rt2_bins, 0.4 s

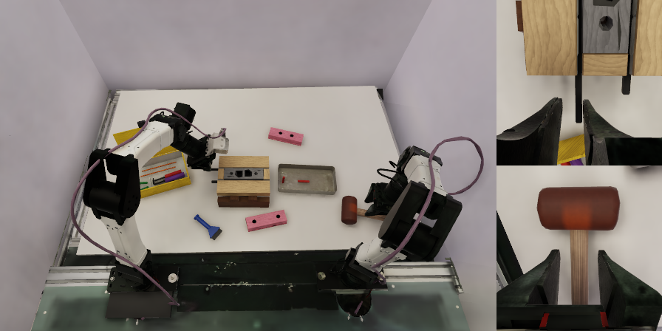R 198 -391 67, -9 2 -100, 97 -21 -9, 45. L 347 122 90, 1 -63 -78, -100 2 -3, 23. Camera -177 -4 944, 52 0 -85, -1 -100 0

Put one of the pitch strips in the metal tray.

0 128 128 128 128 128 128 129 127 128 127 127 128 128 255
